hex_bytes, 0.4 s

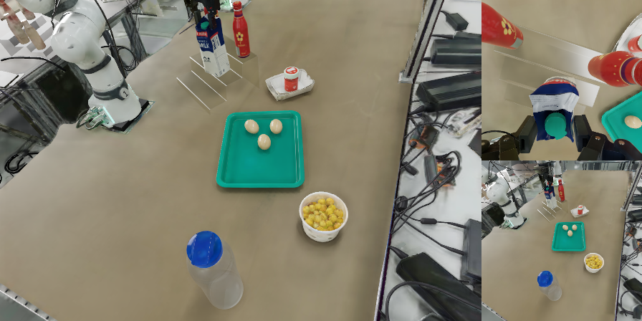R -173 447 1007, -1 100 1, 80 1 -60, 46. Camera 728, -9 76 65, 99 12 0

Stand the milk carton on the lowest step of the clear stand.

7FD802816800800800885
